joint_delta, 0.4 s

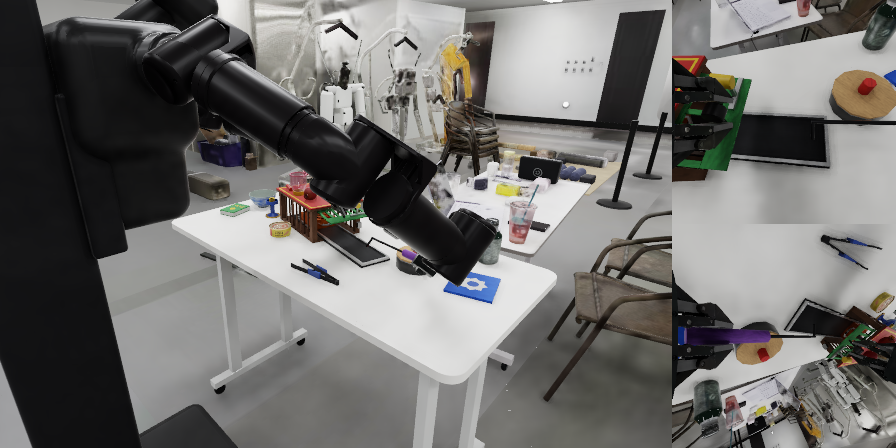R joints -29 -61 62 -53 0 -46 10, 470 -381 95, 63 58 -52, 70 -13 70, 20. L joints -69 10 -96 -83 2 62 -37, 545 -43 132, 45 -11 -89, -86 20 -47, 24. Camera -326 -869 542, 66 66 -36, 70 -71 0

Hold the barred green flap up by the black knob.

R500498499500499500500480 L501500501500499500500489
